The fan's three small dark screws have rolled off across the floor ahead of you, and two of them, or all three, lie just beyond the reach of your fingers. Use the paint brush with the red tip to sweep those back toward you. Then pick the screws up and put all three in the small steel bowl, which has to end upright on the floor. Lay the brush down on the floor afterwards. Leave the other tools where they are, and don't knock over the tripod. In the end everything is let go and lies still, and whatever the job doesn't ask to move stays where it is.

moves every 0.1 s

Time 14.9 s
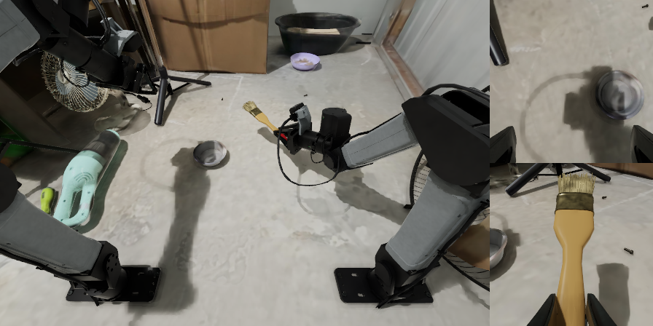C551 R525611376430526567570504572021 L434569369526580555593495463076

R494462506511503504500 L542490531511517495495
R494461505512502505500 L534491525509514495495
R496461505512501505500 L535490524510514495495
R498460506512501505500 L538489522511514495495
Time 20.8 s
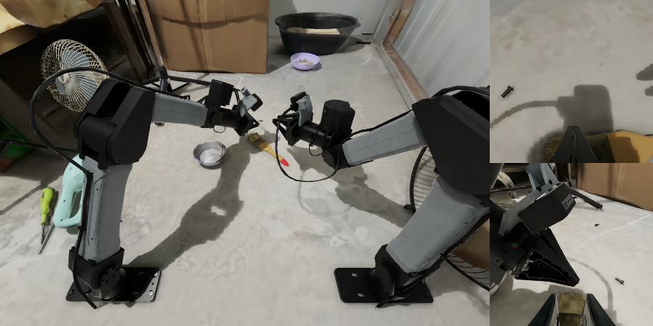C551 R523600378431516570571499570020 L510619394573553543550501414000

R500504499 L502500500
R500503500 L501498500
R500503500
R501504500
R500504500
R500504500
R500503500
R501504500
R501504500
R501504500
R500504499
R500504499
R500504499
R502508497498501498490 L499494497500500500490
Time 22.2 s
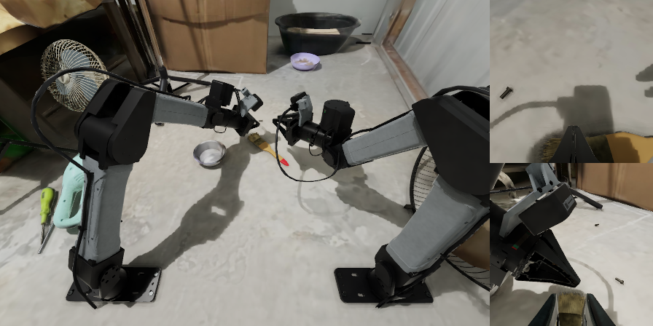C551 R523600378431516570571499570018 L510619394573553543550501414000

R504513494497502497490 L498489493
R509524486493503494505 L494477485501501500514
R514536479489504491510 L491463477503502499506
R512533481490504491507 L493458481504502498500
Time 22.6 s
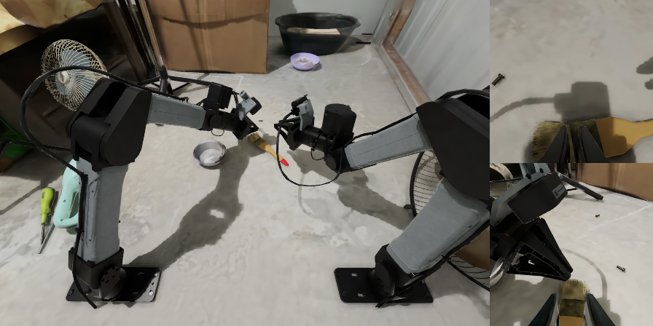C551 R525604374432521570572500569020 L508618389572555542550500413005

R514538480488504490519 L494455479509504496504
R516542478487505488519 L493463475511507496508
R515541478487505488510 L493477474510508497505
R516545476487505487516 L494476472514512495511
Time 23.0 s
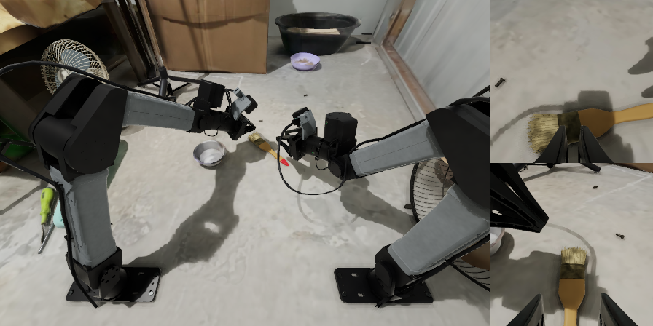C551 R528611369437532570575501567041 L505612382575551542547504412013

R517547474486505487516 L495471470520514492511
R513540478488503489509 L496472476518512493507
R511533481490503490506 L497468476521514491512
R509526485492502492506 L497464475524515490512
